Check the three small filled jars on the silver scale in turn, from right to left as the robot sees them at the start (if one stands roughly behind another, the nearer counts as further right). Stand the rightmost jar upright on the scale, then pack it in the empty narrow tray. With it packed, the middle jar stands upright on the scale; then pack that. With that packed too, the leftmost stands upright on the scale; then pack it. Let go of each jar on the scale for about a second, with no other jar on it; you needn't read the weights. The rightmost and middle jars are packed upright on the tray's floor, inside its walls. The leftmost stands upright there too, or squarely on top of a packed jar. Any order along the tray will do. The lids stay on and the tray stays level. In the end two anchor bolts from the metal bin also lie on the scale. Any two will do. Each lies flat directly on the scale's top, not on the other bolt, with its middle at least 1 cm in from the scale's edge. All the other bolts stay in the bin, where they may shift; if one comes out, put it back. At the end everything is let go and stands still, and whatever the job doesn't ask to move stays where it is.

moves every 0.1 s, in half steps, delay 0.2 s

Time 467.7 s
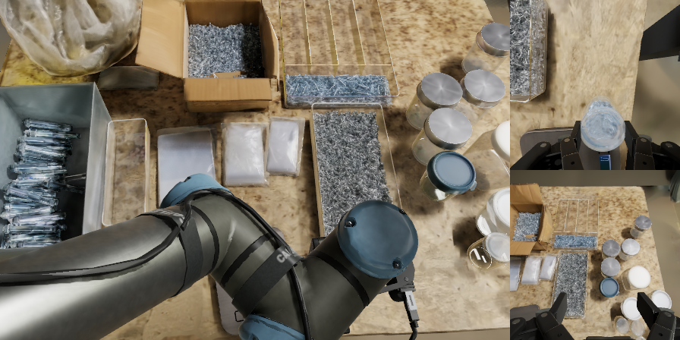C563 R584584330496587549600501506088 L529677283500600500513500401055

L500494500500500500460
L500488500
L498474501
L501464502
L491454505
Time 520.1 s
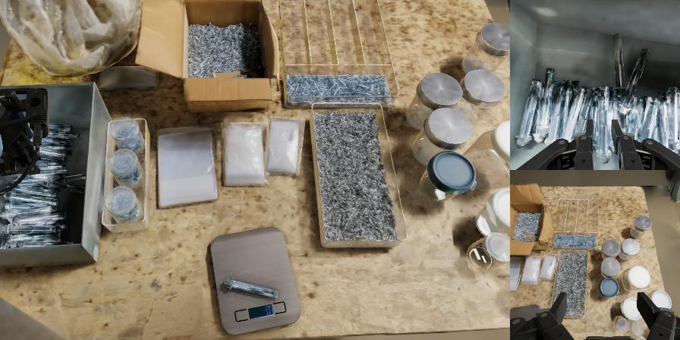C563 R584584330496587549600501506088 L395680344500600500522500402026

L499506498500500500474
L499502498500500500475
L499502498500500500489
L499502498500500500489
L499502498500500500489
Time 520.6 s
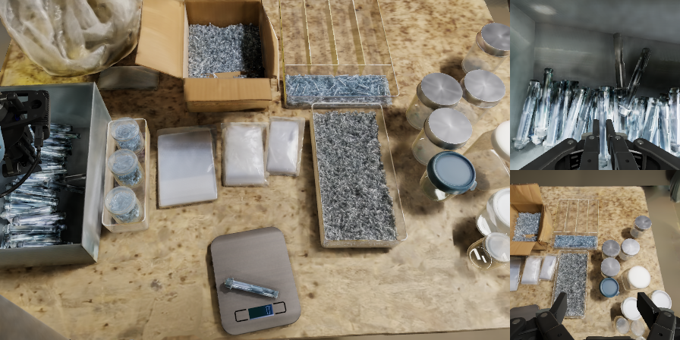C563 R584584330496587549600501506088 L395681344500600500522500402011

L499484498
L499468498
L506438498
L509422497
L543412485
L571416473
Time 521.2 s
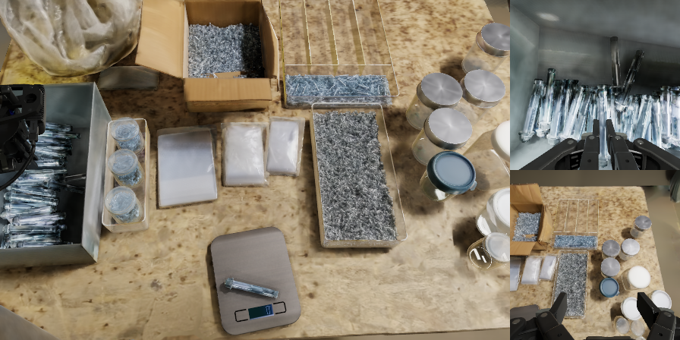C563 R584584330496587549600501506088 L395675343500600500522500402011

L595420462
L596426459
L598428459
L598428459
L588434462
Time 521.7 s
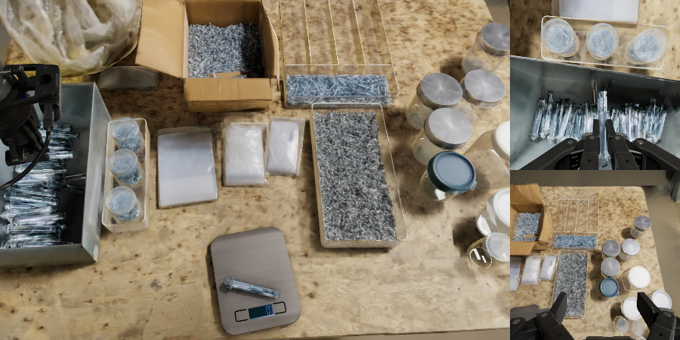C563 R584584330496587549600501506088 L412657336500600500522500402011

L576440469
L543466485
L519484493
hold
hold
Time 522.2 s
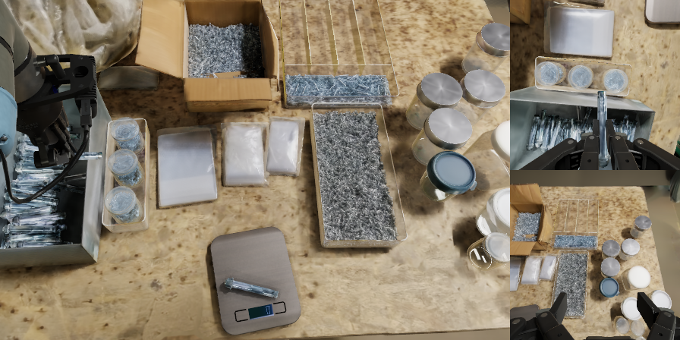C563 R584584330496587549600501506088 L428645330500600500522500402011

L518506502499504498490
L569526503502510495490
L639556497502522489490
L704584476505530483490
L744598445501538480490
L756600408501540480490
L743594377497540480490
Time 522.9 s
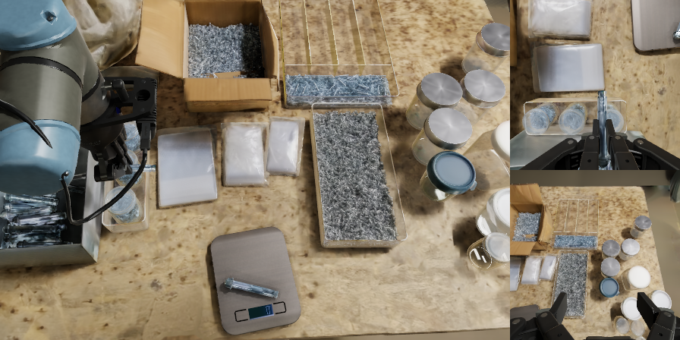C563 R584584330496587549600501506088 L454655328507600501508501400011

L706582363496536482490
L657564369495530485490
L597540408497520491490
L543518455498510494490
L510506488
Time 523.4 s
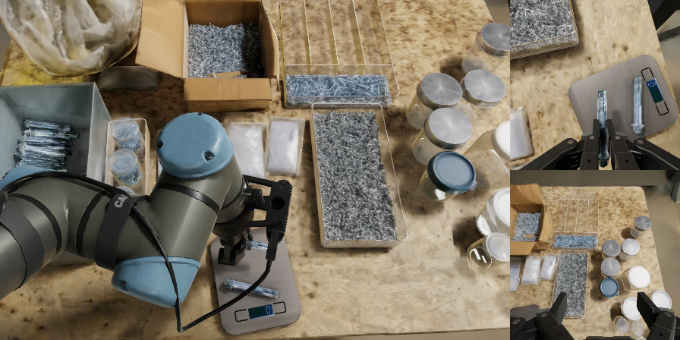C563 R584584330496587549600501506088 L500673302520598496480500402011

hold
hold
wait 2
L500512500
L500524500
L500534500
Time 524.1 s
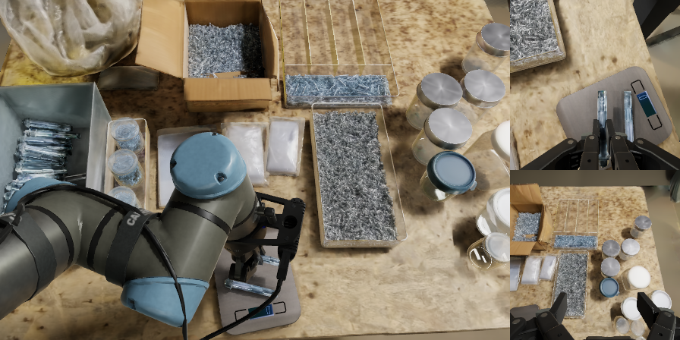C563 R584584330496587549600501506088 L504675298522597495477500403011

L500524500
L500522500
L500522500
L499524498
L500518500
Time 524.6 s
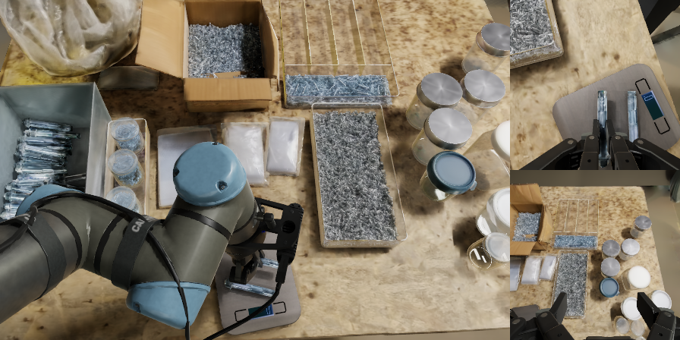C563 R584584330496587549600501506088 L504680298522597495477500403011

L500512500
L500508500
L499506498500500500515
L500504500500500500515
L500502500500500500515
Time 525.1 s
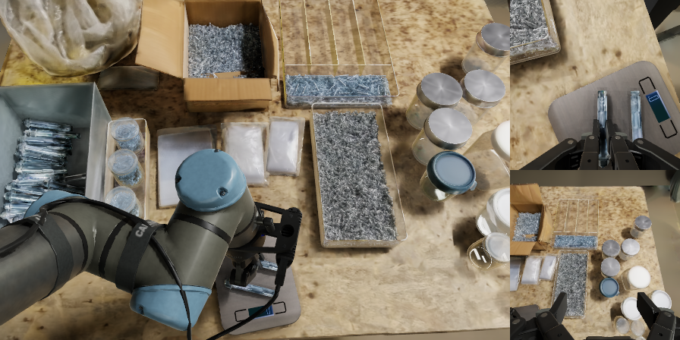C563 R584584330496587549600501506088 L504684298522597495477500403011

L500500500500500500506
hold
hold
L500484500
L500468500
L501438502500500500540
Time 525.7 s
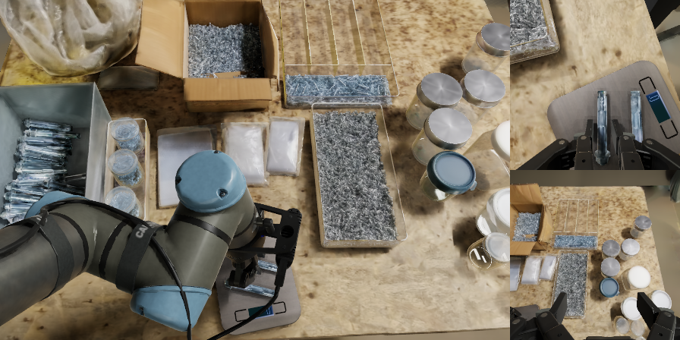C563 R584584330496587549600501506088 L503684298522597495477500403026

L501422502500500500540
L501398502500500500540
L500390500500500500540
L501392502502500499534
L501406502502500499521
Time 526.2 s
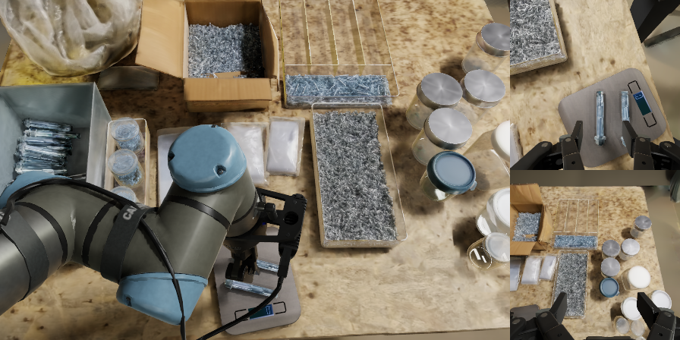C563 R584584330496587549600501506088 L503669298522597494477499403060

L501444502500500500508
L501476502
hold
hold
hold
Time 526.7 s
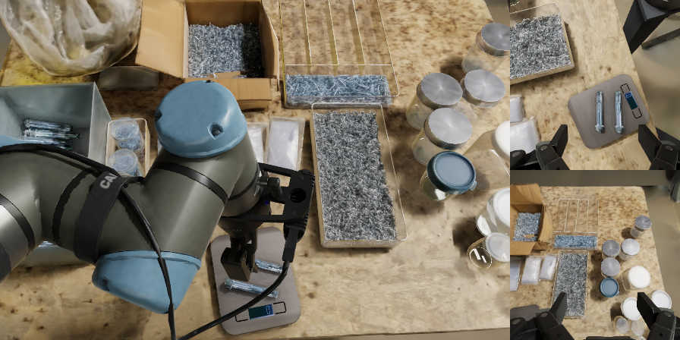C563 R584584330496587549600501506088 L503654298522597494477499403087

hold
hold
hold
hold
hold
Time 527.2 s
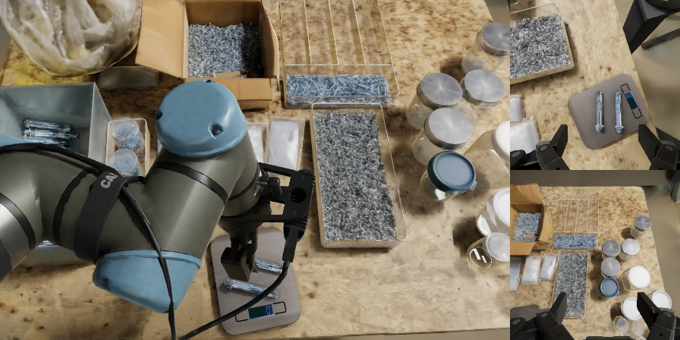C563 R584584330496587549600501506088 L504654298522597494477499403087

hold
hold
hold
hold
hold
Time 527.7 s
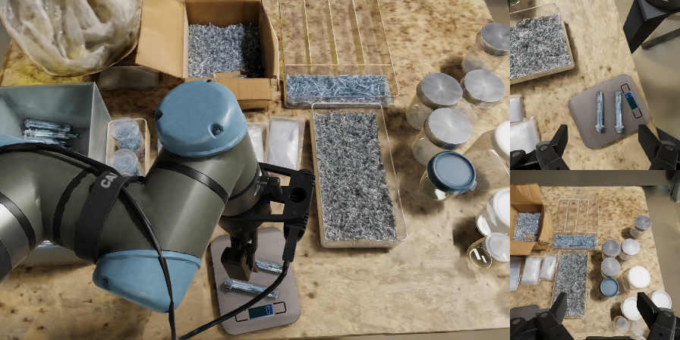C563 R584584330496587549600501506088 L504654298522597494477499403087

hold
hold
hold
hold
hold
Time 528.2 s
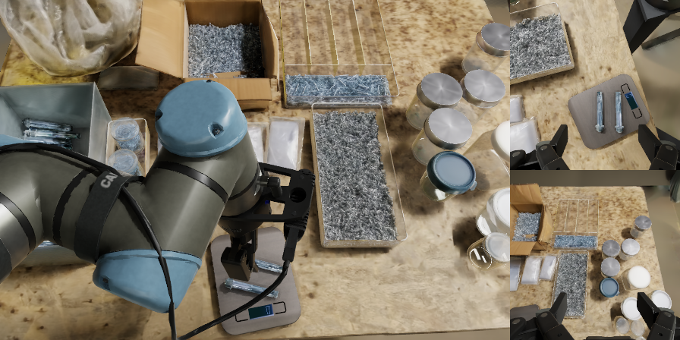C563 R584584330496587549600501506088 L504654298522597494477499403087

done
